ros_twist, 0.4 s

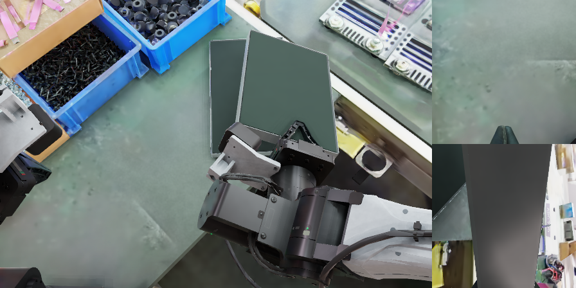R 233 -74 159, 91 -13 -39, 34 -33 88, 16. L 162 261 196, 32 -31 -89, -71 -71 0, 0. Camera -4 -1 697, 38 6 -92, 2 -100 -6

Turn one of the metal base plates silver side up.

right_twist: {linear: {x: 0.039, y: -0.066, z: 0.066}, angular: {x: 0.65, y: -0.03, z: 0.04}}
right_gripper: {position: 0.000}
left_twist: {linear: {x: 0.000, y: 0.000, z: 0.000}, angular: {x: 0.00, y: 0.00, z: 0.00}}
left_gripper: {position: 0.000}
